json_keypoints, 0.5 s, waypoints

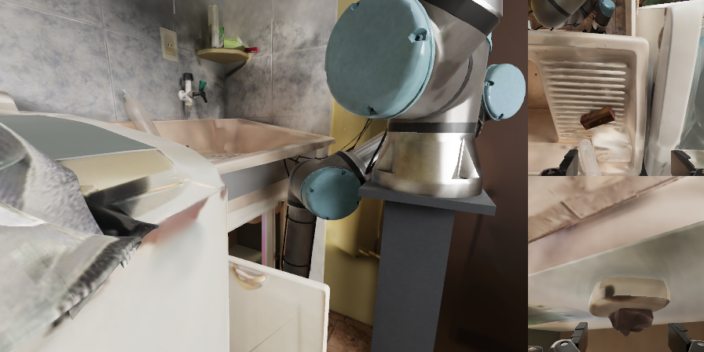R 487 98 47, 78 -40 -48, 47 88 2, 77. L 374 270 964, 45 0 -89, -1 100 0, 88. Camera -3 688 660, 53 -82 -20, -84 -54 0
{"right": {"points": [393.7, 146.7, 104.6, 464.6, 55.3, 46.6, 510.1, 141.0, 48.2]}, "left": {"points": [319.8, 269.2, 1070.8, 373.4, 323.6, 963.7, 374.7, 216.0, 963.8]}}

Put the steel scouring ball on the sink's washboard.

{"right": {"points": [412.4, 146.3, 98.3, 476.4, 48.4, 42.6, 528.1, 131.2, 42.2]}}
